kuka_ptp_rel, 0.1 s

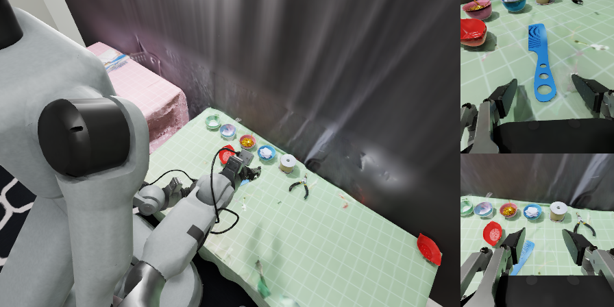R joints -93 72 27 114 17 -25 3, 417 -213 222, 80 10 -59, 11 -99 -2, 56. L joints 65 -83 33 -62 -20 -10 -32, 328 -99 10, 76 -31 -57, -38 -93 0, 76. Camera -78 -510 1009, 48 39 -78, 63 -78 0

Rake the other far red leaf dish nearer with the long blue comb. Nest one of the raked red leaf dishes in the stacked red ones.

R: PTP_REL {A1 0.06, A2 0.17, A3 -0.04, A4 -0.07, A5 -0.02, A6 -0.04, A7 0.05}
R: GRIP(54.3)
L: PTP_REL {A1 -0.39, A2 1.69, A3 1.27, A4 -2.69, A5 -0.90, A6 1.14, A7 -0.73}
L: GRIP(100.4)
